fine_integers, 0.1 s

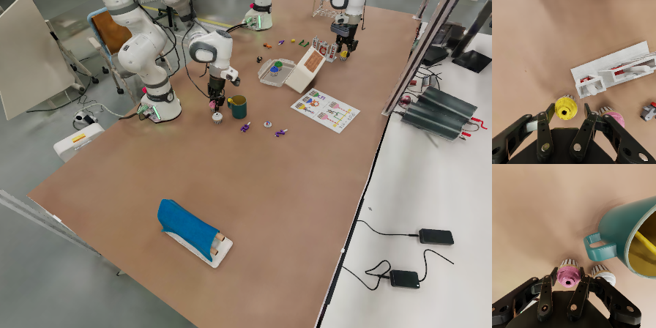R 212 -401 30, -13 -23 -97, 88 -47 0, 53. L 639 365 34, 5 -4 -100, -88 48 -6, 67. Camera 861 -1148 858, -32 50 -81, 86 50 -3
21216,-40096,3017,25621,15411,-3436,5263,63850,36524,3409,-15917,26766,-921,6655

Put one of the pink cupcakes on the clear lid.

21233,-40081,3018,25611,15407,-3410,5297,64773,36268,2213,-15912,26764,-811,6645
